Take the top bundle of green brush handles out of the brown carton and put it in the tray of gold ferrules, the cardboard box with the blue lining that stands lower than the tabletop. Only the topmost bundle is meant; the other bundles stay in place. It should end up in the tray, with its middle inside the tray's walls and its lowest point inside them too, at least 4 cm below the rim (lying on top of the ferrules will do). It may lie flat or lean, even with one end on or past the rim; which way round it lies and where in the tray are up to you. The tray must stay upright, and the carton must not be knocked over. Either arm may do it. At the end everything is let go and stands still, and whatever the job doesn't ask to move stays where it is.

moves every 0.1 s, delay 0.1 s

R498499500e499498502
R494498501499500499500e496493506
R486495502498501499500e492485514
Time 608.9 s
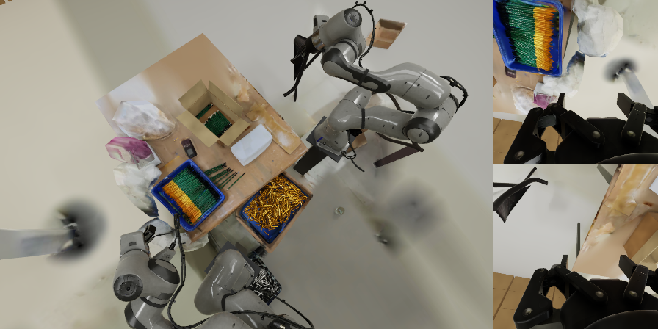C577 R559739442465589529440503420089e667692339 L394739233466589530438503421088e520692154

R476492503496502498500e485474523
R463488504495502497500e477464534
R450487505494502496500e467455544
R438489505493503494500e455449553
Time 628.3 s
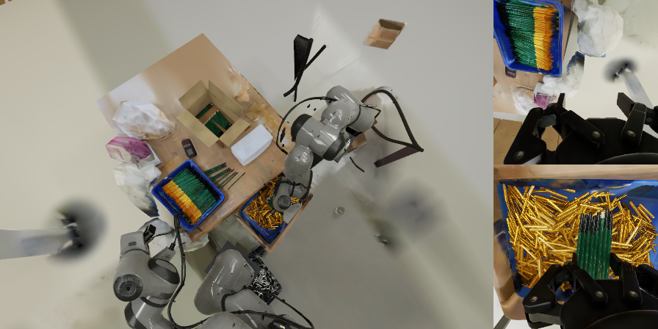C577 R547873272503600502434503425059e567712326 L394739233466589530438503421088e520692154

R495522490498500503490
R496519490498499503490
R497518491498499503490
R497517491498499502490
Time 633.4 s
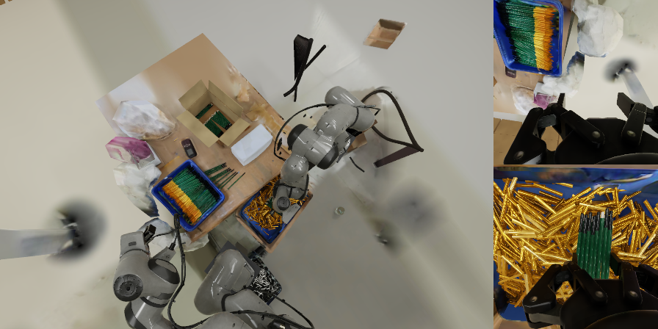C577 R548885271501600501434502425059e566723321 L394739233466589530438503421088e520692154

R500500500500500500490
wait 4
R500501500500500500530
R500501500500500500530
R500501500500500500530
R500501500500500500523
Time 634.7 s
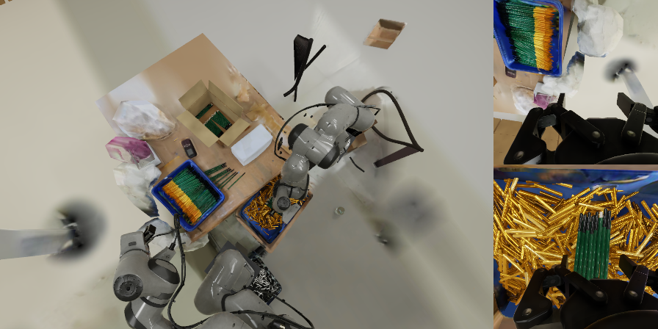C577 R547881270501600500434501425089e567718323 L394739233466589530438503421088e520692154

R502422503
R502414507
R502416510
R502422512
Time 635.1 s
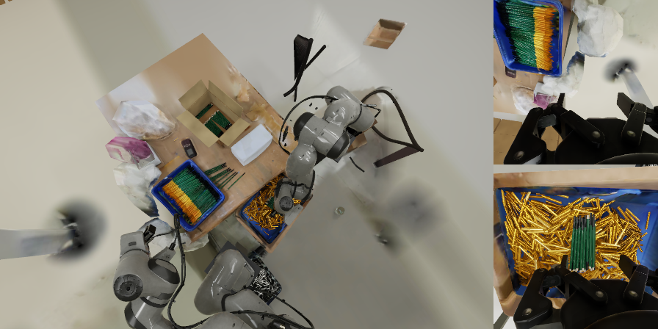C577 R547860268500600500434500425089e571704329 L394739233466589530438503421088e520692154

R503447512
R503470510
R503489508
R503499505
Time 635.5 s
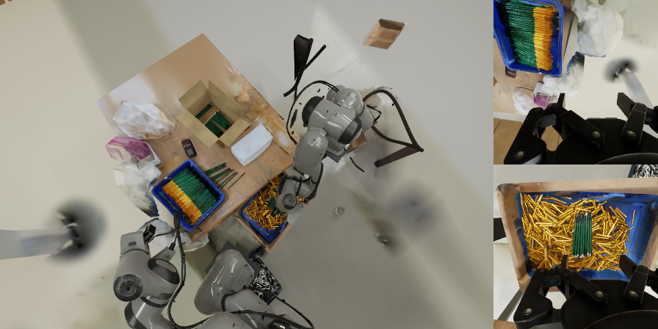C577 R547846270499600501434500425089e575693336 L394739233466589530438503421088e520692154

R501502503
hold
R498500499
R498500498
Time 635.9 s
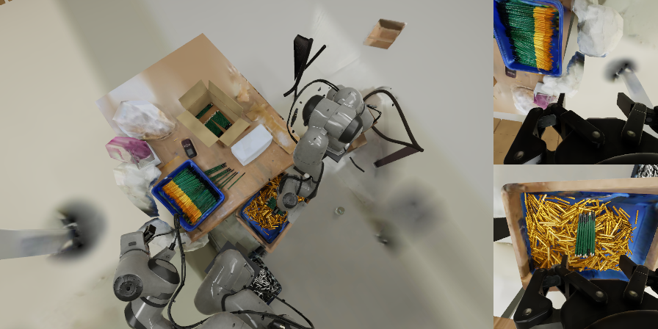C577 R548846271501600501434502425089e575692337 L394739233466589530438503421088e520692154

R498501497
R498501497
R498501497
R499501497
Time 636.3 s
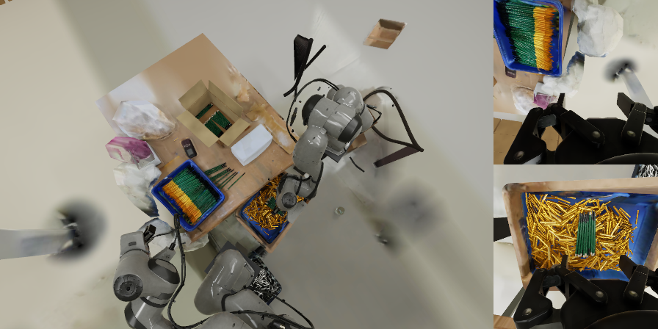C577 R548846271501600501434502425089e575692337 L394739233466589530438503421088e520692154

R499502498
R500502499
R500502499
hold
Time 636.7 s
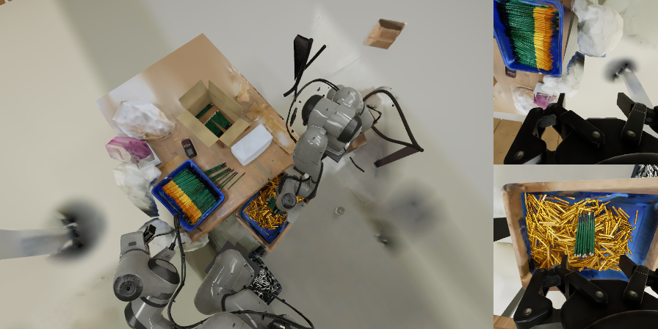C577 R548846271501600501434502425089e575692337 L394739233466589530438503421088e520692154

hold
hold
hold
hold
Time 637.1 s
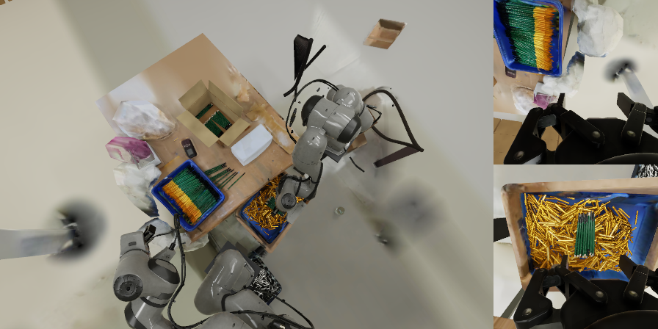C577 R548846271502600501434502425089e575693337 L394739233466589530438503421088e520692154

hold
hold
hold
hold
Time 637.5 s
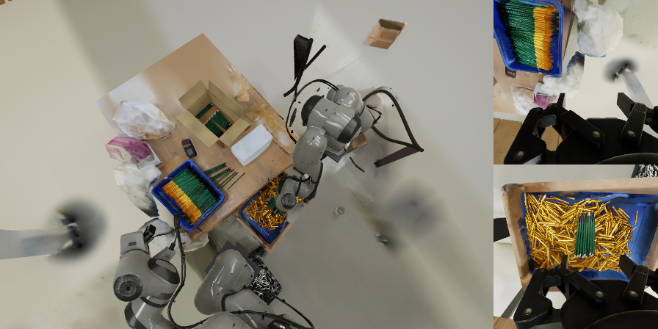C577 R548846271502600501434502425089e575693337 L394739233466589530438503421088e520692154

hold
hold
hold
hold
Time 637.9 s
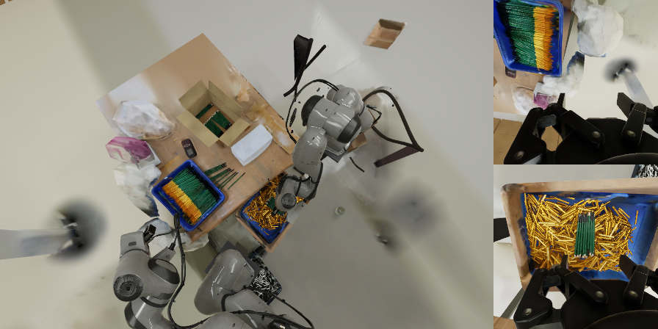C577 R548846271502600501434502425089e575693337 L394739233466589530438503421088e520692154

hold
hold
hold
hold
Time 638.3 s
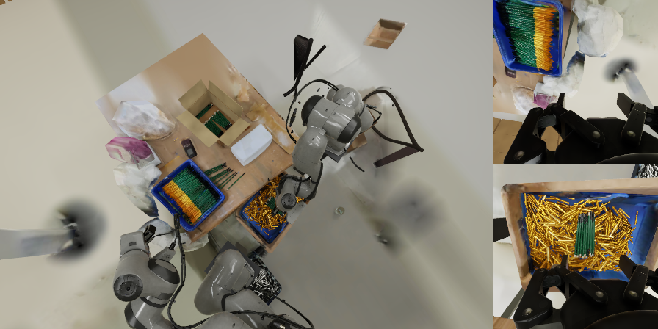C577 R548846271502600501434502425089e575693337 L394739233466589530438503421088e520692154

done
